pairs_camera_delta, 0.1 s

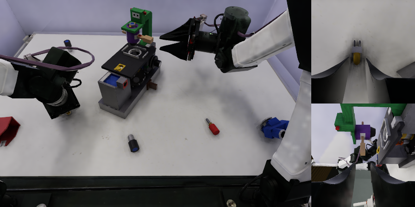R 27 -178 523, -97 -20 11, -4 64 77, 32. L -286 17 577, -34 7 94, 84 -42 34, 33. Camera 483, 3 -65 -76

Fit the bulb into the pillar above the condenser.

R: position x=+0 y=+0 z=+0 rotation rx=+0.1 ry=+0.0 rz=+0.0 grip=+1 | L: position x=+0 y=+0 z=+0 grip=-4
